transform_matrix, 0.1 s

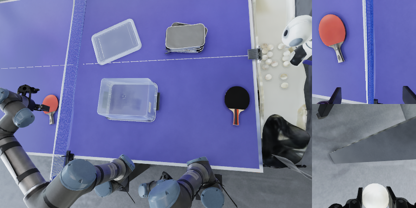R -27 -109 670, -6 -59 -80, -39 -73 56, 39. L 429 679 1097, -5 26 -97, 0 -97 -26, 87. Camera 306 -200 1943, 18 21 -96, 4 -98 -20
right matrix: 0.919 -0.389 -0.059 -0.027 -0.346 -0.728 -0.592 -0.109 0.187 0.565 -0.804 0.670; gripper: 0.039
left matrix: 0.999 -0.004 -0.052 0.429 0.009 -0.967 0.255 0.679 -0.051 -0.255 -0.965 1.097; gripper: 0.087

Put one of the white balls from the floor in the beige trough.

right matrix: 0.834 -0.500 -0.232 0.019 -0.547 -0.697 -0.464 -0.058 0.071 0.514 -0.855 0.722; gripper: 0.038
left matrix: 0.999 -0.004 -0.051 0.429 0.009 -0.967 0.256 0.679 -0.050 -0.256 -0.965 1.098; gripper: 0.088
